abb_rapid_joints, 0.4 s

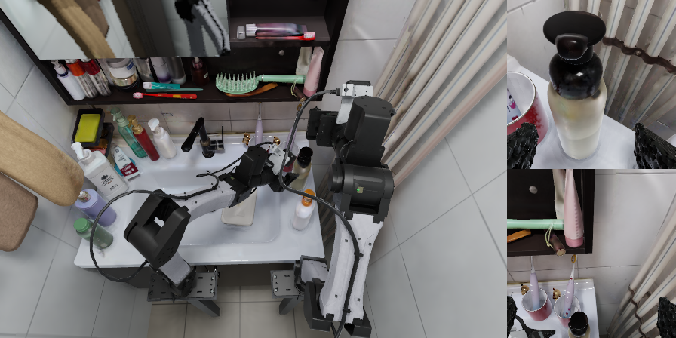R joints -10 64 108 -65 -4 -2, 265 -222 483, 93 -8 -37, -9 -100 0, 94. L joints -41 92 52 13 17 6, 318 -154 170, 45 -78 -43, -86 -51 4, 63. Camera -160 -32 946, 53 -1 -85, -2 -100 -1
T_ROB_R: MoveAbsJ [-10.0,64.1,107.8,-65.4,-4.0,-2.1], vmax, fine, tool0;
T_ROB_R: g_MoveTo 93.9;
T_ROB_L: MoveAbsJ [-41.1,91.9,52.3,12.7,16.5,6.2], vmax, fine, tool0;
T_ROB_L: g_MoveTo 63.1;

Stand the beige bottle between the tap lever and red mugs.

T_ROB_R: g_MoveTo 94.0;
T_ROB_L: MoveAbsJ [-40.6,92.0,53.4,15.3,17.3,7.1], vmax, fine, tool0;
T_ROB_L: g_MoveTo 64.5;
